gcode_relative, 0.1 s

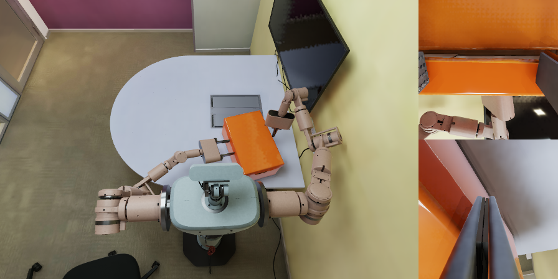R 509 -413 179, -15 1 -99, -25 -97 3, 0. L 432 -132 163, 24 -95 -19, 97 24 0, 81. Camera -176 35 1413, 47 -3 -88, -3 -100 1

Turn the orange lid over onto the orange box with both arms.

T1 G91 G1 X-0.5 Y0.0 Z-2.8
T2 G91 G1 X-0.3 Y0.2 Z-3.3 A-0.6 B0.1 C-0.1 S82.0
